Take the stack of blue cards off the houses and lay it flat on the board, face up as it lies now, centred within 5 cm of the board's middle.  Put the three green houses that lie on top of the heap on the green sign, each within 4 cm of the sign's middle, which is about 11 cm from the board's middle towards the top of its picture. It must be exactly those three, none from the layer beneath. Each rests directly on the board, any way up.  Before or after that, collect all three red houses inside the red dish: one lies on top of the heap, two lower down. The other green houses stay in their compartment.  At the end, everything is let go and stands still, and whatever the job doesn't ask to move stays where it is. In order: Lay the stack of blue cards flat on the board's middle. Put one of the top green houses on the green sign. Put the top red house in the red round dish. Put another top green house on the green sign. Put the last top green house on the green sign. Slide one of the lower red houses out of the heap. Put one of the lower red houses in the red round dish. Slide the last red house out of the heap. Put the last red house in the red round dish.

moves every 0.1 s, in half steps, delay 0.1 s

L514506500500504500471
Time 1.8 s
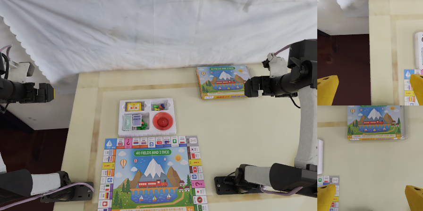C560 R594644348498588547600500503094 L396645343498589546600500505094

L530510502497510499471
L568528505494526499488
L596540508493536500500
L621562509484552501500
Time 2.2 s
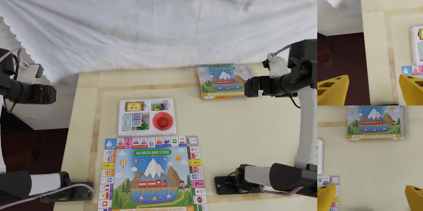C560 R594644348498588547600500503094 L403649344503591542600499495065

L629570511481560503500
L632584516477570508500
L635596519473580513500
L637598515472590516500
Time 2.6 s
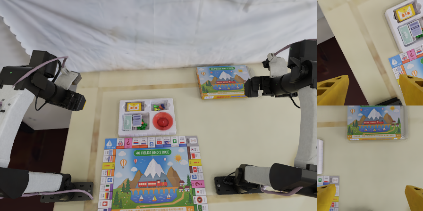C560 R594644348498588547600500503094 L426662345514595526592498461065

L639596514476596518500
L641592515480600518500
L644582522487602516500
L644574525494598513500
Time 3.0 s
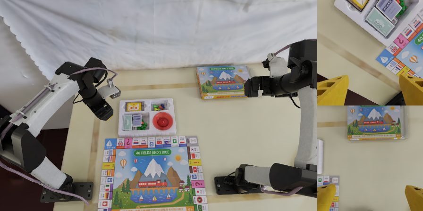C560 R594644348498588547600500503094 L449681345510599500562493422065

L642574526497594514500
L621568523500580512500
L600564525504568509500
L563552523507546507500
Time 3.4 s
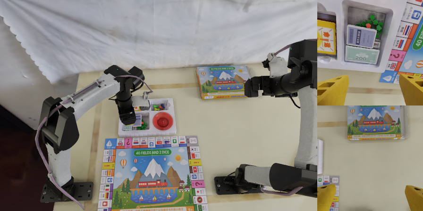C560 R594644348498588547600500503094 L472696348500600491521491403065

L541542523509530503500
L524532522510518501500
L518528520509512499500
L514522517508508497500
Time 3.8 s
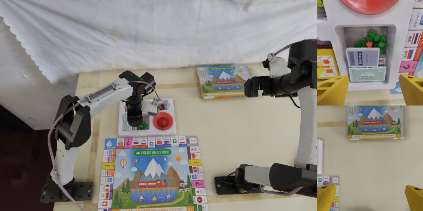C560 R594644348498588547600500503094 L478703350497600494506495400065

L513522513506508498500
L509518506502506499500
L506516501
L503514498
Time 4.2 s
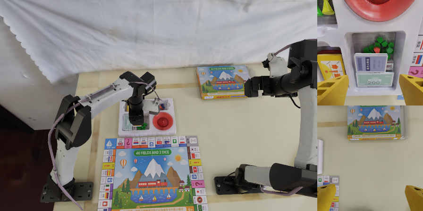C560 R594644348498588547600500503094 L479705353499600498505498400065

L503514498
L503514498
L503512498
L503510498
L503506498
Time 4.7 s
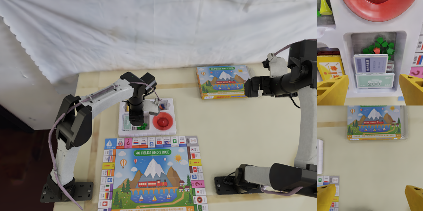C560 R594644348498588547600500503094 L479706353498600498504498400065

L504502499
hold
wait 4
L499502496
L498506489501500497500
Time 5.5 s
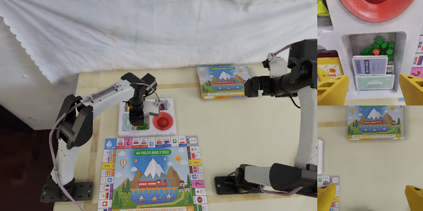C560 R594644348498588547600500503094 L480707353498600498503498400065

L495512489
L492506491
L494504499
L492508503
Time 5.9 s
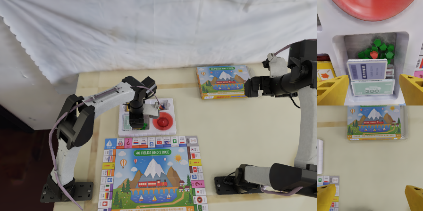C560 R594644348498588547600500503094 L479711352497600497503497400065

L491510504
L491508504
L496502505502500496500
L500500507503500493500
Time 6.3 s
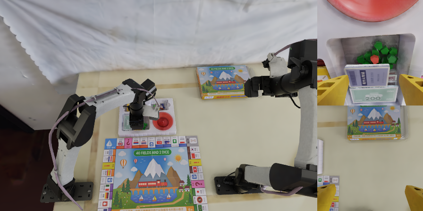C560 R594644348498588547600500503094 L479714352498600498501498400065

L499496506
L495494503
L494490502
L495490503
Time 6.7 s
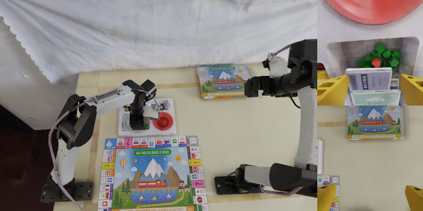C560 R594644348498588547600500503094 L479715352499600499501499400065

L495490503
L495490503
L495488503
L495488503
L498488504
L501488502
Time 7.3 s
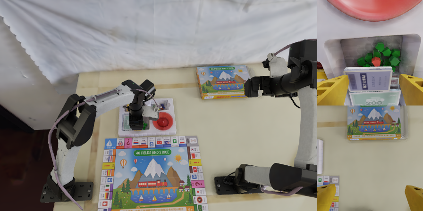C560 R594644348498588547600500503094 L479716352500600497501497400065

L502486503
L502488503
L501492502
hold
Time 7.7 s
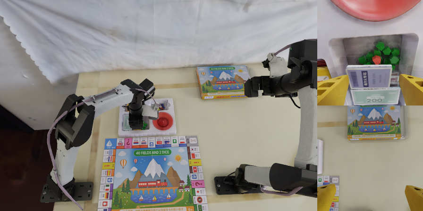C560 R594644348498588547600500503094 L479714352501600499502499400065

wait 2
L496502505
L492504510501496502500
L493508507
L496510505499498503500
L498514501
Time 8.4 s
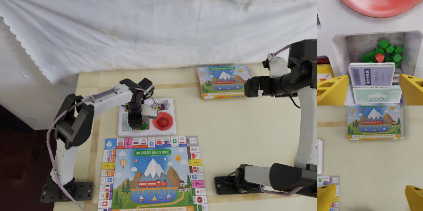C560 R594644348498588547600500503094 L478714353501600499502499400065

L498516501
L498518501
L498518501
L498518501
L497518499
L497518499
L497518499
L497516499
L497516499
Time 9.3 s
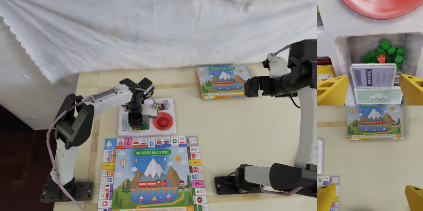C560 R594644348498588547600500503094 L478714354501600499502499400065

L497514499
L498508501
hold
hold
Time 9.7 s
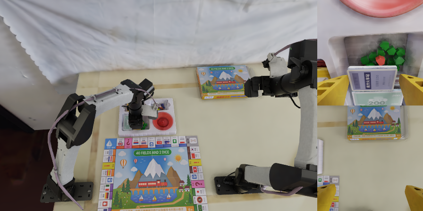C560 R594644348498588547600500503094 L478716353500600498502498400065

hold
L502500499
hold
L503492498501500497500
L504486499
L506480501504500495500
L505474504506500494500
L504474502504500495500
L504474502505500497500
L505474504504500495500
L505476504504500495500
L505474504504500495500
L504474502504500495500
L505476504504500495500
L505476504504500495500
L505478504505500497500
L504482502
L504490502
L503496501
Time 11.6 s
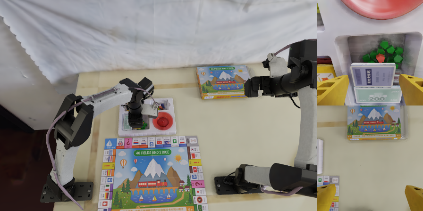C560 R594644348498588547600500503094 L478713354502600500502500400065

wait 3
L500504500
L497508499
L496514498497500502500
L495518496
L494522494495500503500
L494526494493500504500
L494528494493500504500
L494530494493500504500
L494530494493500504500
L494528494493500504500
L494528494493500504500
L494528494493500504500
L494528494493500504500
L494524494493500504500
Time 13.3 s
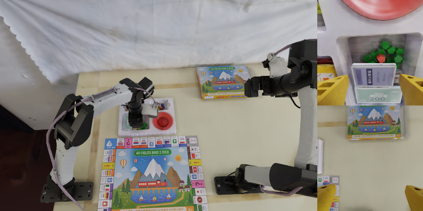C560 R594644348498588547600500503094 L478714354501600500503500400065

L495514496
L497506499
hold
hold
